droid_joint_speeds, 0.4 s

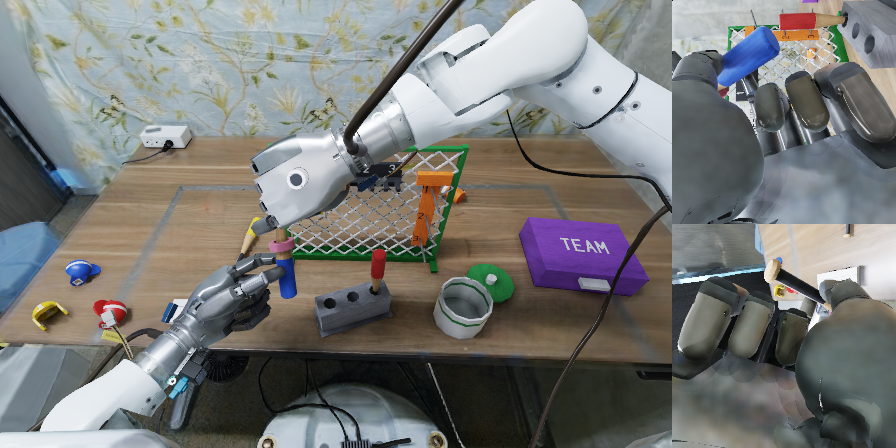R joints -3 -43 -48 -124 -67 61 7, 360 110 289, 53 41 -74, 39 -89 -22, 8, tips -47 -151 231, -47 -168 231, -22 -139 139, -2 -145 134, 13 -153 126. L joints 110 44 0 -129 -43 -14 -5, 317 109 231, 12 -95 28, 81 -7 -58, 19, tips -50 156 216, -52 188 218, -21 151 135, -3 156 125, 14 163 110. Camera 24 20 630, 69 2 -73, 1 -100 -2

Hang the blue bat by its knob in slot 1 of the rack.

[0.00, 0.00, 0.00, 0.00, 0.00, 0.00, 0.00, 1.00, 0.000, 0.000, 0.000, 0.000, 0.000, 0.000, 0.000, 0.000, 0.000, 0.000, 0.000, 0.000, 0.000, 0.000, 0.000, 0.00, 0.00, 0.00, 0.00, 0.00, 0.00, 0.00, 0.54, -0.011, -0.024, 0.007, -0.009, 0.024, 0.005, 0.000, 0.000, 0.000, 0.000, 0.000, 0.000, 0.000, 0.000, 0.000]
